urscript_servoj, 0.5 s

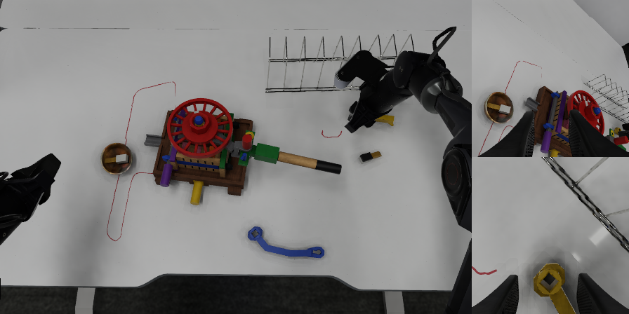R joints -1 126 -90 10 45 -52, 476 -256 39, 24 15 -96, 73 -68 7, 45. L joints 27 40 -24 -66 45 36, 247 278 250, 85 -26 -45, 10 -77 63, 26. Camera -7 -10 853, 42 1 -91, 2 -100 -1
servoj([-0.0203, 2.2053, -1.5640, 0.1739, 0.7785, -0.9003]) # right
rq_move(142) # right
servoj([0.4692, 0.7067, -0.4169, -1.1541, 0.7815, 0.6198]) # left
rq_move(190) # left

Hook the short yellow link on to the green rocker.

servoj([-0.0195, 2.2256, -1.5649, 0.1751, 0.7607, -0.9056]) # right
rq_move(140) # right
rq_move(192) # left
